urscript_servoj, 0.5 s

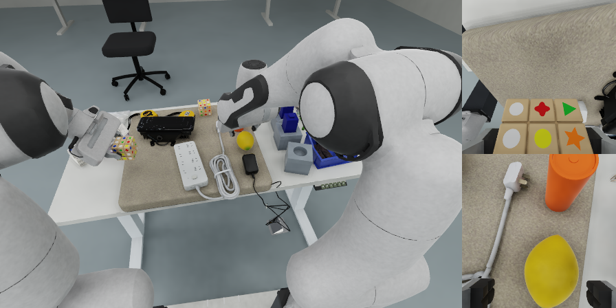R joints 1 8 10 -128 -1 145 43, 556 -132 140, 14 5 -99, 25 -97 -1, 77. L joints 3 7 16 -125 -42 102 1, 482 294 172, -9 -71 -70, 99 -10 -3, 57. Camera -119 -2 728, 69 -8 -72, -12 -99 0
servoj([0.0225, 0.1440, 0.1815, -2.2391, -0.0112, 2.5256, 0.7503]) # right
rq_move(5) # right
servoj([0.0580, 0.1249, 0.2877, -2.1750, -0.7413, 1.7797, 0.0118]) # left
rq_move(69) # left

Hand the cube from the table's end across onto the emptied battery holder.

servoj([0.0083, -0.0713, 0.2268, -2.3466, 0.2916, 2.4695, 0.1434]) # right
rq_move(2) # right
servoj([-0.0410, -0.0065, 0.1915, -2.3133, -0.8293, 1.9341, -0.0998]) # left
rq_move(89) # left
